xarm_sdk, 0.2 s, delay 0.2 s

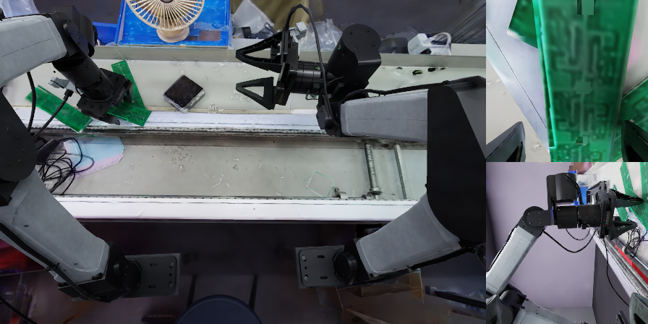R 353 -20 308, 14 99 0, 0 0 -100, 87. L 382 281 135, 4 -2 -100, 92 -38 4, 64. Camera 57 5 682, 31 -4 -95, -4 -100 3
right.set_servo_cartesian([352.7, -19.9, 308.4, -89.8, 0.2, -7.9])
right.set_gripper_position(755)
left.set_servo_cartesian([381.8, 280.8, 135.1, 177.4, 0.2, 67.6])
left.set_gripper_position(553)

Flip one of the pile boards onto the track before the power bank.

right.set_gripper_position(764)
left.set_servo_cartesian([386.1, 280.6, 125.0, 176.8, 0.1, 67.2])
left.set_gripper_position(549)
